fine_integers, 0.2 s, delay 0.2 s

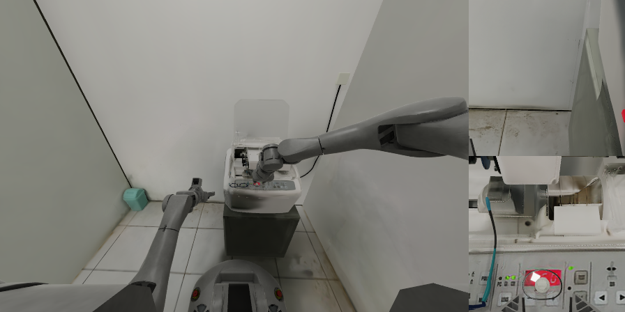R 489 -125 923, 55 -3 -84, -4 -100 1, 34. L 509 214 804, 75 -2 -66, -1 -100 2, 119. Base. Camera -115 25 1452, 86 0 -51, 0 -100 1
48882,-12488,92323,29913,-550,8901,3416,50892,21391,80443,28388,-93,12943,11862,0,0,0

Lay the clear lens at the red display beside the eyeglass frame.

47880,-12084,94557,29744,-500,9657,3616,50911,21391,80450,28392,-92,12936,11862,-15,-8,-1
